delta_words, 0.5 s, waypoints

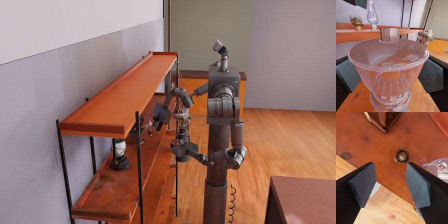R -78 792 1864, -37 93 -4, -49 -17 85, 44. L 57 894 1806, -50 10 86, 86 0 51, 66. Camera 860, 0 34 94, 100 0 0

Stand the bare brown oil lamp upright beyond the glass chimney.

R right 95 down 14 near 51 tipnear 12 ccw 8 tipleft 8 open 1 L right 0 close 14
